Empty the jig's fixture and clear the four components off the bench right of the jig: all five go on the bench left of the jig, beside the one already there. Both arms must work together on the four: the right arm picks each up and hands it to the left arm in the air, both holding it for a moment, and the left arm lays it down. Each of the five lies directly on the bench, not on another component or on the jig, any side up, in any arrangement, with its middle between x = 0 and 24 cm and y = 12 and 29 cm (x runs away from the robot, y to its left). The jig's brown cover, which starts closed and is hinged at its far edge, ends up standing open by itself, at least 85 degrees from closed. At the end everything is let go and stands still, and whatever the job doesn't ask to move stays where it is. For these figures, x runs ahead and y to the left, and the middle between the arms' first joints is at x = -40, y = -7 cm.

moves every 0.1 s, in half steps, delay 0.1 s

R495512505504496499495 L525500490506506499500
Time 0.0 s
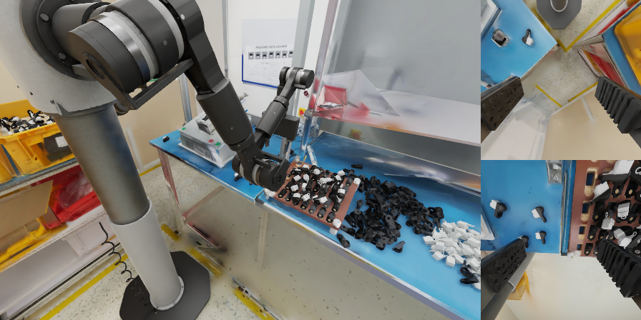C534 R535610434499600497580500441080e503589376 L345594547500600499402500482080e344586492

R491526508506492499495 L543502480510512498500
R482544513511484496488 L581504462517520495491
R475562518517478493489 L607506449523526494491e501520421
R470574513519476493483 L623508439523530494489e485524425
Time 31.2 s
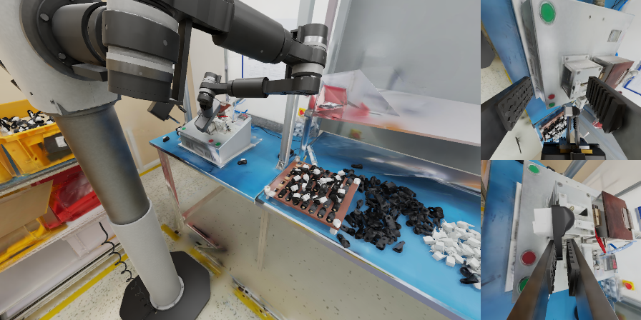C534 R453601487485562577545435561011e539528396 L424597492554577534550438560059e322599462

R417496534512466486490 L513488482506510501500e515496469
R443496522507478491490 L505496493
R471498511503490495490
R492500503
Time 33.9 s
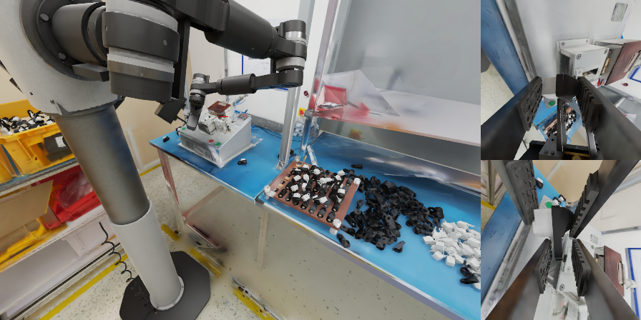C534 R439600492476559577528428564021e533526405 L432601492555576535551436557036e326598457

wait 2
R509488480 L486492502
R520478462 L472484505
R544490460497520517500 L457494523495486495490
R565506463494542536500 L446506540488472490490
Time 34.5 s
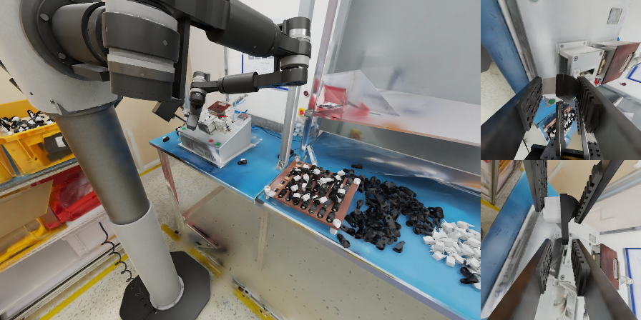C534 R444598487477558578534430562021e536528399 L427598494555575536548436560036e323599456

R581528462489552544500 L438528555482460487490
R587538463488554547500 L436542568477452486490
R591540464490556546500 L435548570475450486490
R591540464490556546500 L437548570475450484490
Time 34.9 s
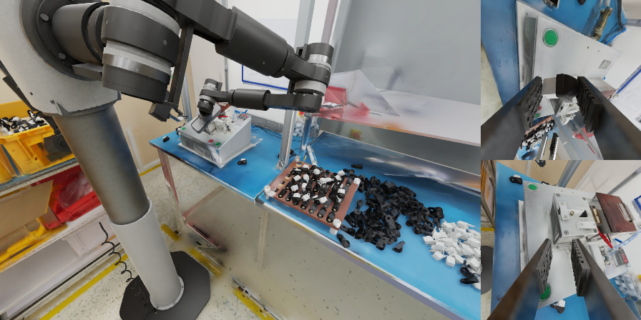C534 R461603480489558581578454543021e542540381 L415605508551575542516444581036e315601450

R591540464490556546500 L436550568477450486490e463506494
R591540464489556544500 L436552568477450486490e466508506
R589540465487556545500 L437554570477450486490
R588538467489554544500 L436558568477450486490
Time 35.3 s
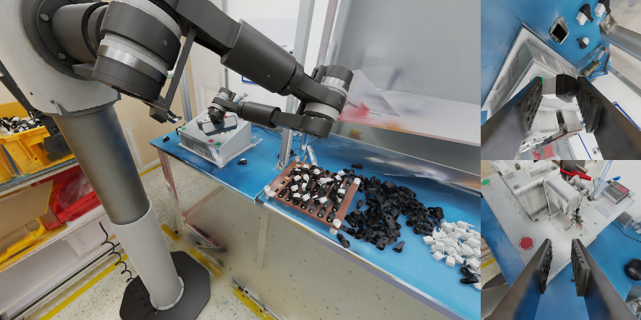C534 R480611473502563578599489507021e545547364 L401616523543577547476460588036e310602447

R580540468492556546500 L442558563477450484490e486504500
R574546467490556546500 L444560562475450484490e486506513
R554552473489554544500 L442564565477450486490
R543554479489556544500 L442564565477448486490
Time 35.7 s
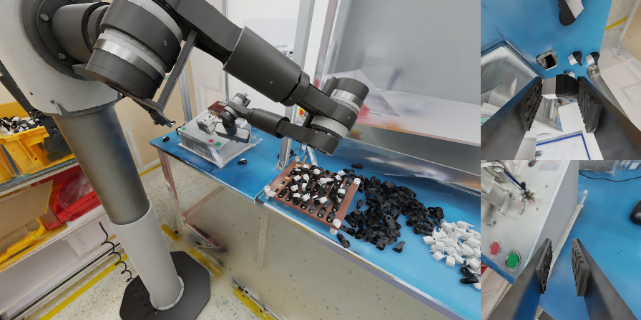C534 R494619467509570570591523465021e544552354 L388629536534581548439481577036e308602446

R523562482490556546500 L449560555479454485490e501504516
R509568484490554546500 L458554550481460485490e496506525
R494572489489552544500e472544503 L464540539486470492490
R480574491491552542500e465548508 L476526526491480495490
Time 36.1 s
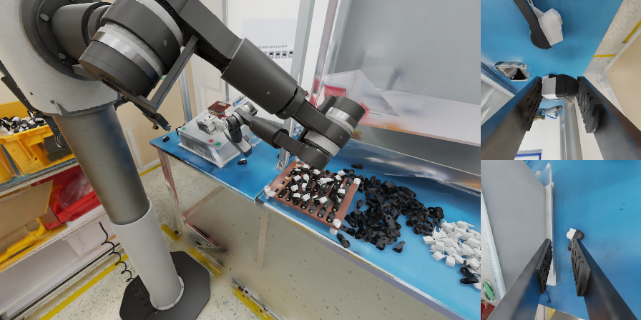C534 R498633464510579560555546430021e539560351 L379641546528585545417498556036e308603448

R475556496493536532500 L490512514495492497490
R477542498495524521500 L497502505e488502512
R488522500498512511500 Le488502510
R494506499
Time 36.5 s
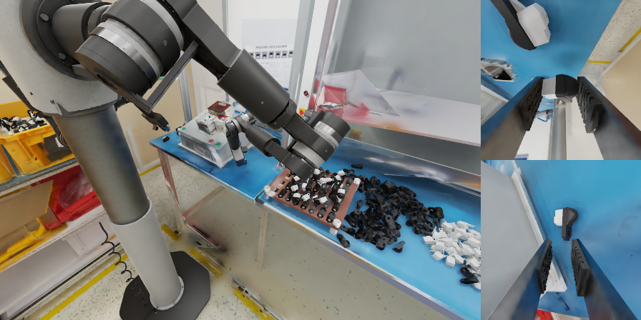C534 R493643463508583555531550419021e535566352 L378642548528585545415500553036e309603449

hold
hold
hold
R506516511 L507516505
R512532522500502500500 L512532510
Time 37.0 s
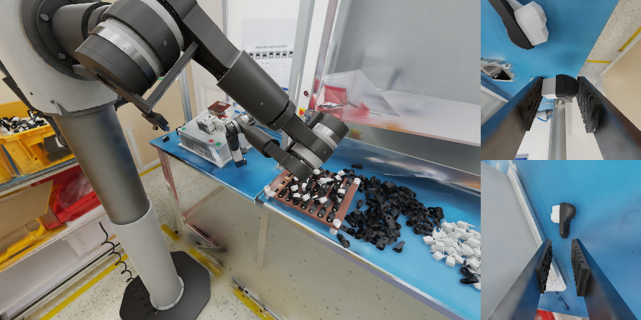C534 R494644464508583555530550419021e534567353 L379643548528585545415500553036e308603450

R509530519 L510530509
R504522513 L505522505
R502520512 L503520506
R500518512 L503520506
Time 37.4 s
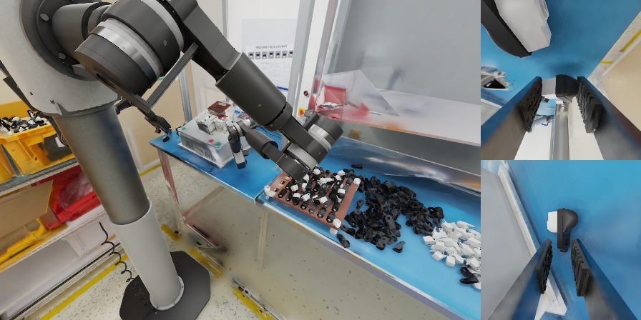C534 R496649468508583555530550419021e532569355 L381649549528585545416500554036e308603451

R499510506500502500487 L503510504500498498514
R500502502500502500487 L500502500500498498514
R498502500500500502495 L500500500500500500510
hold
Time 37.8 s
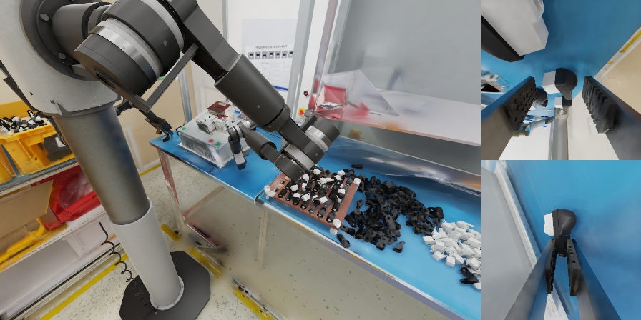C534 R496650469508583555529551419012e531570356 L381650550528585545415500553051e308603451

hold
R500500500500500500505
R500496500500500500490
R500492500
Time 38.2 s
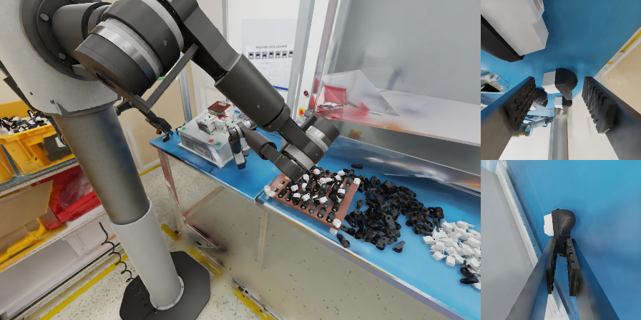C534 R496650469508583555529551419011e531570356 L381650550528585545415500553051e308603451

R500494500
hold
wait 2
R499478494 L497484494
R498456486498498500490 L492470491
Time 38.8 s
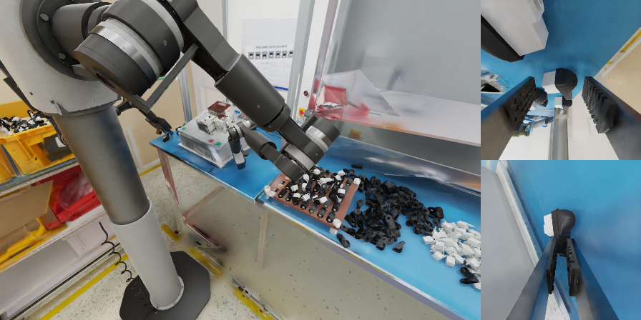C534 R495649468507584554529550419011e532569356 L380649550528585545415500553051e308603451

R497438492501486492490 L498458486502504502500
R496426501506474485490 L503450483502508502500
R492408512508454476490 L521444468511524506500
R491398518511438468490 L537442453518538513500
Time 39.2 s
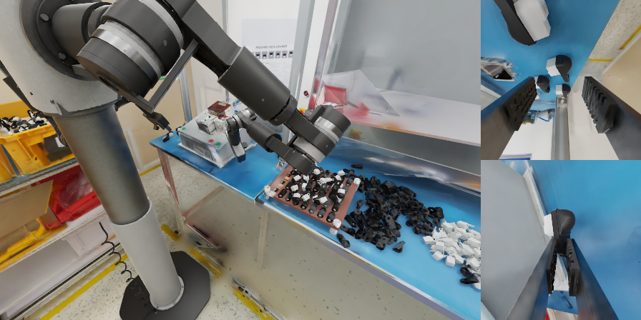C534 R493634467505582557550548428011e538560356 L382638546530584546420496560051e307603451

R494392525512434465490 L545440442521544515500
R494396523510436464490 L549436441523548514500e474502517
R488402524512436463490 L549438439523550514504e479502522
R478410526512434465490 L549438439523550516500
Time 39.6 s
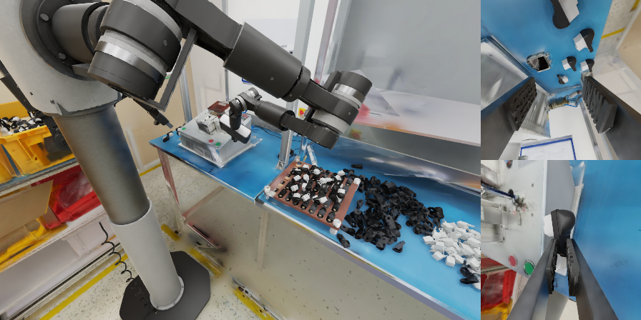C534 R489612472494577564589533469011e547544360 L392625533538580547448476582052e305603452

R467424530512436465490 L552442434523548516500
R458436529512436465490 L554442436523548514500
R442452530510434466490 L554446434523550514500
R433464534510436466490 L558446433523550514500e529496515
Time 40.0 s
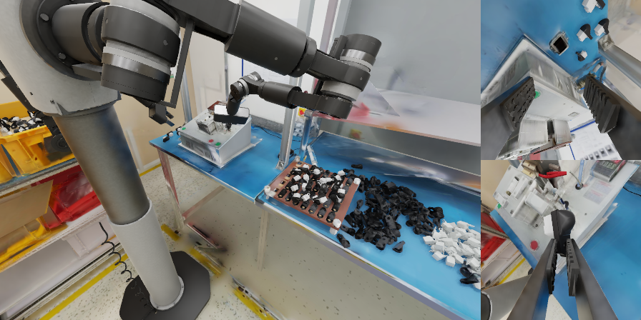C534 R480600477481575564598508520011e550531368 L403614518545577545485457589054e306603457

R419480534510436466490 L557450431523548514505e539494505
R409492536510434466490 L561452427520548513505
R398500535510432466490 L561454427521548515500
R397504536510434466490 L559452431523548514500
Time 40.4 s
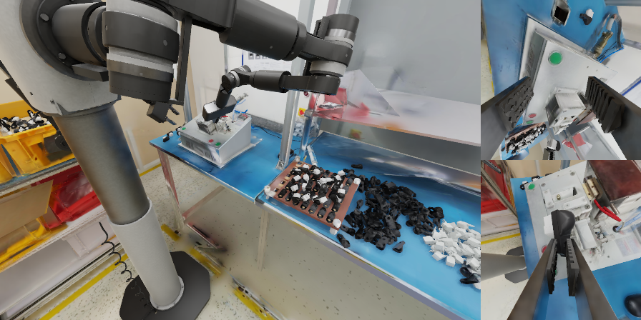C534 R461598483470577557574481565010e545524386 L414604503550577540524443579058e313602461

R396506534509436468490 L556454436520546513500e555488499
R400506533509438468490e441496593 L551458443520540511500e556486482
R423504527508454476491e451504567 L539470453511528506500
R442504516504468487491 L525480469507518505500
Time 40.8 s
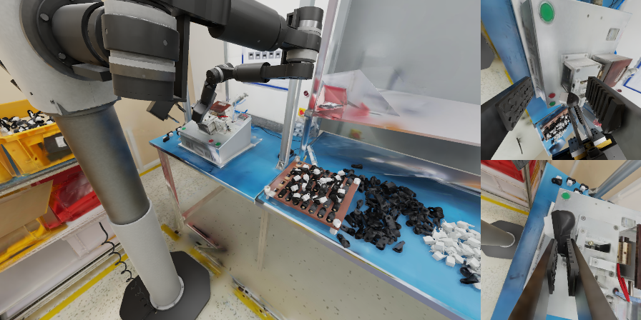C534 R442600489465581548533463587010e536521403 L425596491555576534550437559058e322599462

R471502507503484493491 L512490488504508501500e516496485
R490500504 L506494497e505500481
L499500496
hold
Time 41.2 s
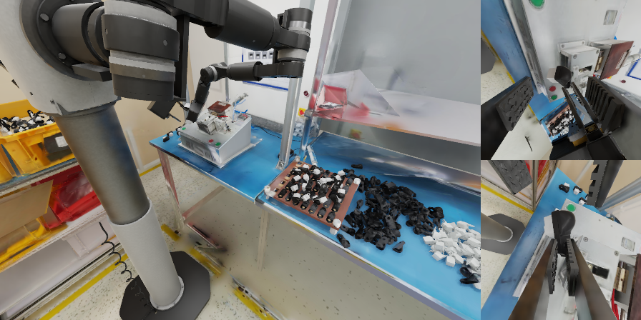C534 R439600491464581546526461588010e532521407 L427595489556576534553436556058e325599461

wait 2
L509514505508496499500
L515528508516490497500
L513532506514492498500
L513528506508496499500
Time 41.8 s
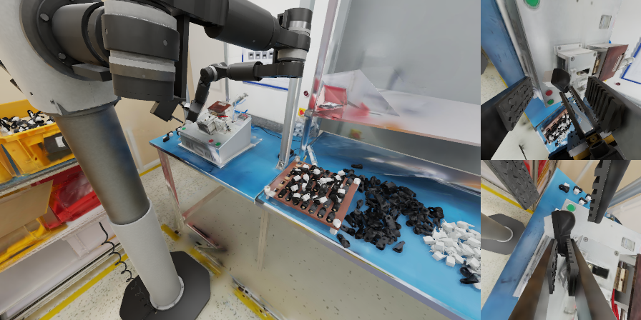C534 R439600491464581546526461588010e532521407 L429598491556571542548431553058e323599460

L511522506504498501494
L509518507500500502494
L507510505500500500460
L500502502500500500460
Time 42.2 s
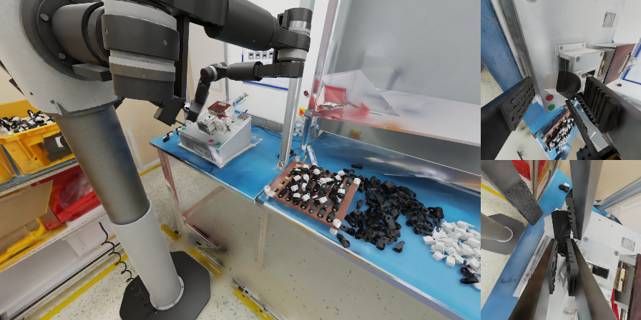C534 R439600491464581546526461588010e532521407 L432602492555571544548430552038e322599460

L500500500500500500462
L500500500500500500464
L500502500500500500464
L500500500500500500464
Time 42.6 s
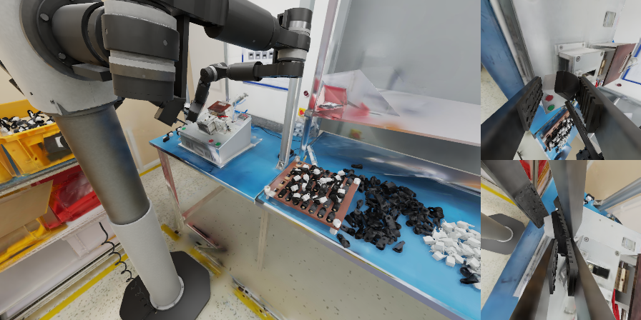C534 R439600491464581546526461588009e532521407 L432602492555571544548430552037e322599460

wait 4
R500498500500500500514
R502500500500500500511
R500500500
hold
hold
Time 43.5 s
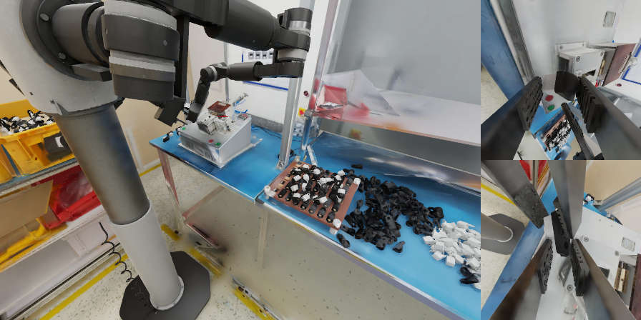C534 R439600491464581546526461588020e533520407 L432602492555571544548430552037e321600460

hold
R505490495 L478490504
R510478490 L456482505
R523464494503506493500 L443496524486476490490
R533456501506512489500 L434514542472452480490
R538454522513520480512 L429530547468444477490
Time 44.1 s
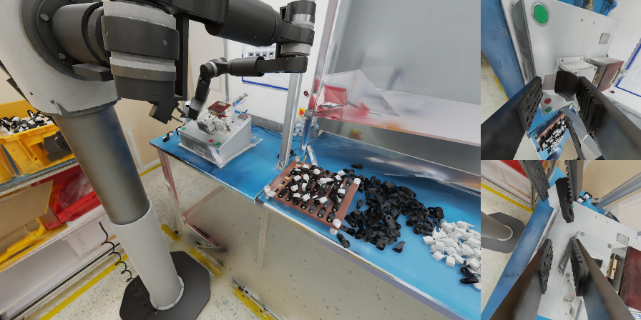C534 R443594489469582549528459587020e533515408 L420601497552571546533433567037e316601455

R547454539519530470512 L429538549466440477490
R536456547521532468513e459480547 L434550544464440478490
R530462548521532470509e447492556 L440556541466440477490e467502471
R517476552521530470512 L445568536466440477490e467502485
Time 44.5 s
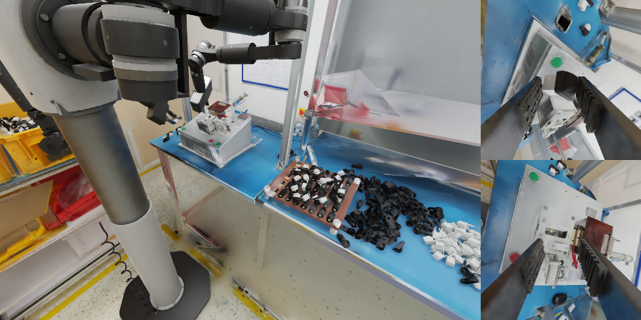C534 R455584500508575566538436567044e523510417 L405612509543575550477456587037e308601443

R505490552519530468510 L449574537468442479490
R487506555519532470512 L452582530466442477490
R477520557519532470509 L456586526463440476490e484498480
R473526553518528473509 L459584523466442477490e484502499
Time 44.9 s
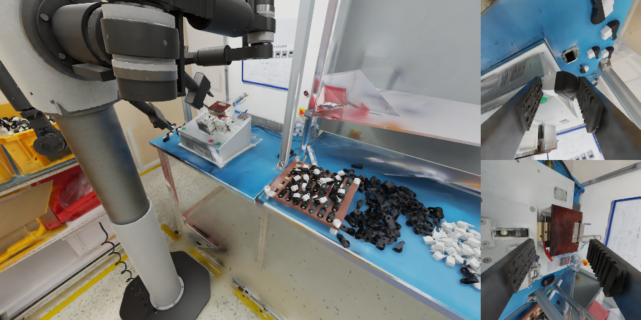C534 R457584512539560570536420548060e506515429 L397627514536580547438483577037e305601438

R463528547514522475507e383576538 L460578529470446481490
R471524531509516482505e412572519 L469560521475460486490
R474526517505512493500 L480542512482472489490e488504514
R485514507502506498500 L491520506493486495490e483506521
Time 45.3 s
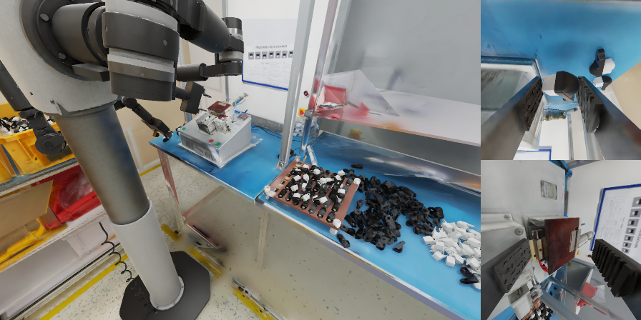C534 R453590519556548568530412537069e488526436 L391640518532585542416505554037e303601436

R492504501 L493506505
hold
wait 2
R512508512 L505516505498500498490
R522516525 L508532509497500494490
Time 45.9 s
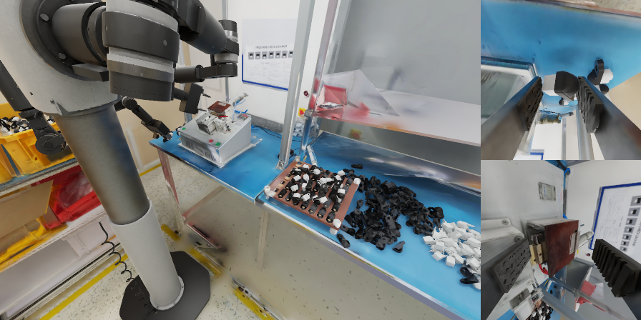C534 R453589521557547568530412536069e486528436 L391642519532585542416505554037e301601438

R524516520 L504530510e482506525
R519512515e508534488 L499526506e482506527
R515510514e508540486 L501520508
R514518510 L503520506
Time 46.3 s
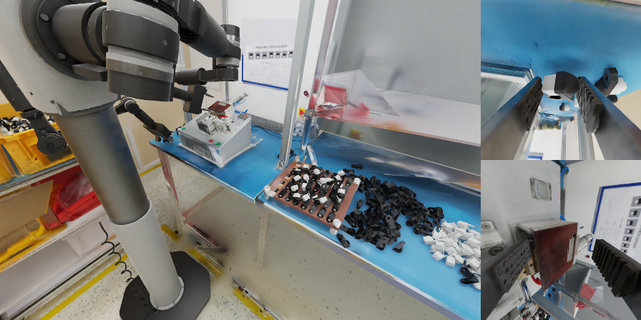C534 R457592525557546568530411536069e487530435 L391648521533585542416507553037e299602441

R509500505 L501512504498500500514
R504480501 L498502500498500500514
R500466502e507506495 L500498502500500500510
R500460502e509508494
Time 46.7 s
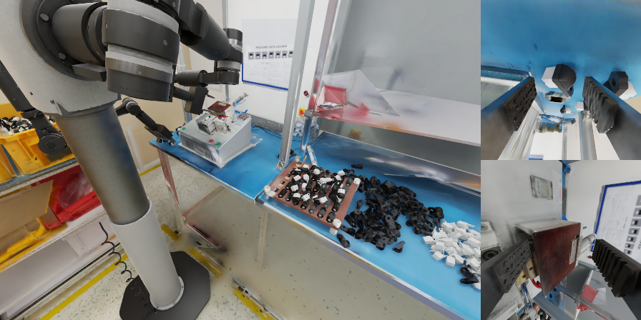C534 R457589526557547568530412536070e488532434 L392649521534585541416507554051e299602442

R502458502 L497482494e493502507
R510448509 L492462491e493500505
R515446516 L491442497
R520446521e512490500 L490432502
